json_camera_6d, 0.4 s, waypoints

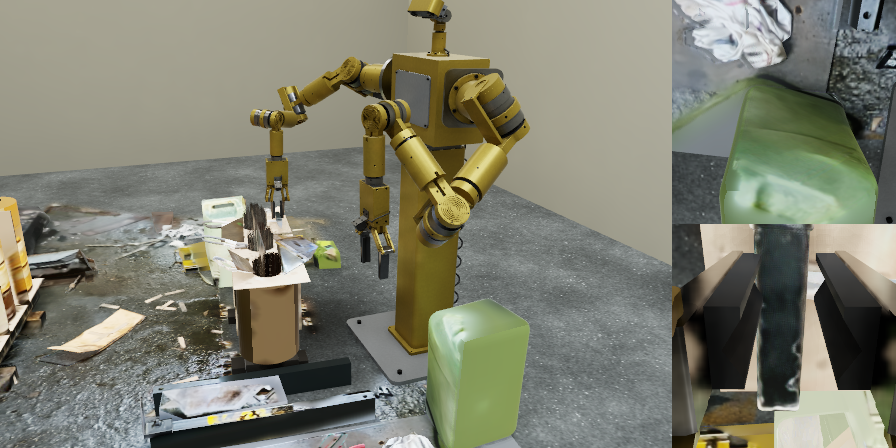R -229 -38 2315, -3 91 41, -98 6 -19, 21. L 93 116 1440, 2 94 34, -35 -31 88, 91. Camera 1161, 0 -94 -34
{"right": {"position": [-0.229, -0.038, 2.315], "rotation": [0.197, 0.403, -0.894, -0.980, 0.056, -0.190], "gripper": 0.021}, "left": {"position": [0.093, 0.116, 1.440], "rotation": [-0.936, 0.139, -0.323, -0.350, -0.310, 0.884], "gripper": 0.091}}

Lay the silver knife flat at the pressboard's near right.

{"right": {"position": [-0.228, -0.031, 2.321], "rotation": [0.198, 0.406, -0.892, -0.980, 0.063, -0.189], "gripper": 0.000}, "left": {"position": [0.093, 0.117, 1.443], "rotation": [-0.936, 0.139, -0.323, -0.351, -0.311, 0.883], "gripper": 0.091}}
